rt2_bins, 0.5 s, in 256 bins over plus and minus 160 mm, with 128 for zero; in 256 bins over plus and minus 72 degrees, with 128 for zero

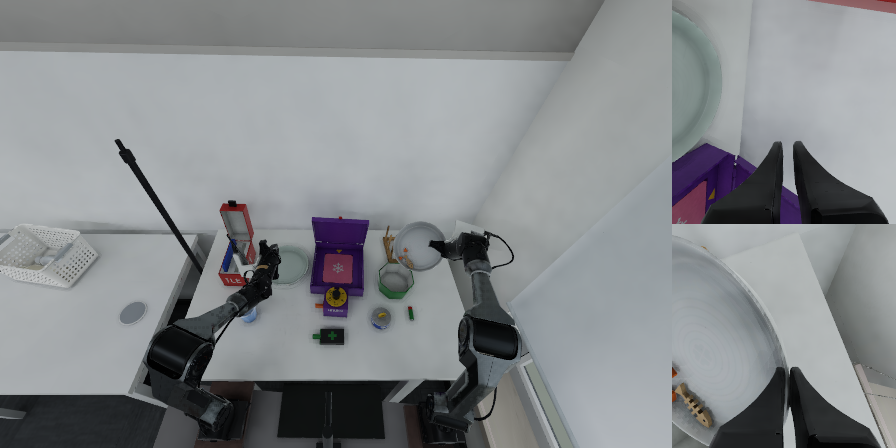R 443 -385 192, 50 -8 -86, -31 -95 -9, 2. L 454 198 184, 93 -3 -36, 36 22 91, 7. Camera -96 -5 934, 66 -1 -75, 1 -100 2

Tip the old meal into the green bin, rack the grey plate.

0 153 161 152 86 123 179 255 128 128 128 128 128 128 237
